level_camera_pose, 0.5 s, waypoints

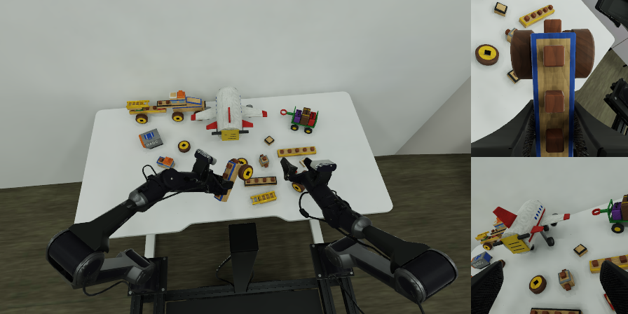R 192 798 440, -38 26 89, 86 44 25, 93. L -35 799 367, 70 66 29, 66 -44 -61, 31. Camera 1007, -1 87 50, 100 1 0
R548699360462526589586544525093 L491700342570566529566456439031

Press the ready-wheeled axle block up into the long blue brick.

R568724358457548577587498549094 L491700342570566529566456439000
